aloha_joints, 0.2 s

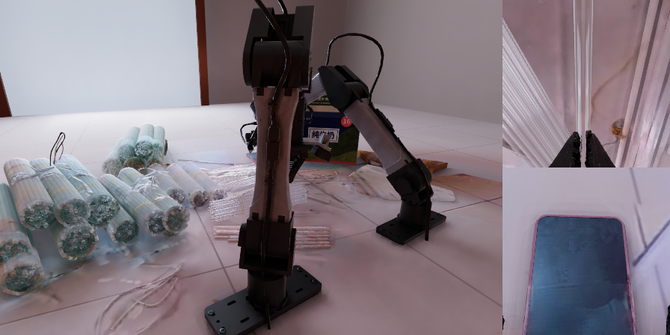R joints 7 136 107 -19 18 17, 611 -202 54, 66 -25 -71, -32 -95 3, 93. L joints -47 100 80 -74 0 73, 208 2 108, -4 4 -100, -86 51 6, 6. Camera -311 456 383, 78 -52 -34, -55 -83 0
[-0.820, 1.742, 1.403, -1.286, -0.002, 1.276, 0.06, 0.115, 2.381, 1.868, -0.329, 0.322, 0.303, 0.99]

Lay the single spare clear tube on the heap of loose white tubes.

[-0.820, 1.742, 1.403, -1.286, -0.002, 1.276, 0.00, 0.121, 2.419, 1.820, -0.209, 0.326, 0.312, 1.00]
